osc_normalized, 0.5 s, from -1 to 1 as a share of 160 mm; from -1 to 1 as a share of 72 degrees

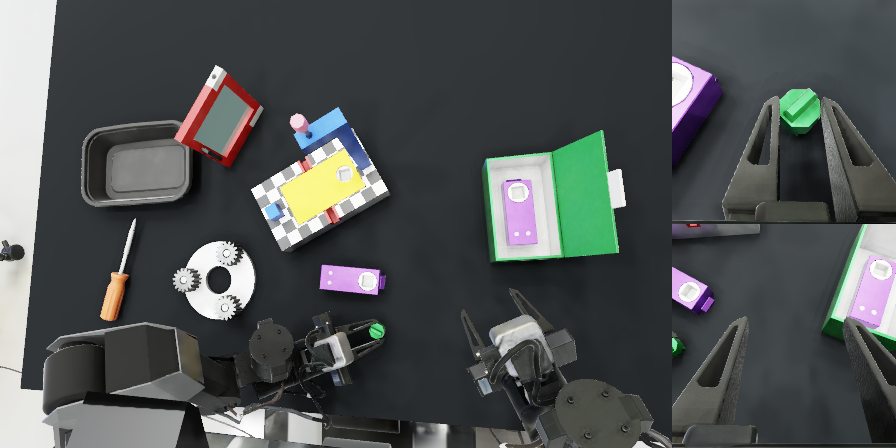R 261 -258 176, 74 35 -58, 43 -90 0, 55. L 207 -98 26, 31 -81 -49, -93 -36 0, 23. Camera 299 -196 730, 11 22 -97, 2 -97 -22

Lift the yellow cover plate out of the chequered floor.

[0.000, 0.000, 0.000, 0.000, 0.000, 0.000, -0.20, -0.007, 0.000, -0.008, 0.007, 0.006, 0.000, 0.20]
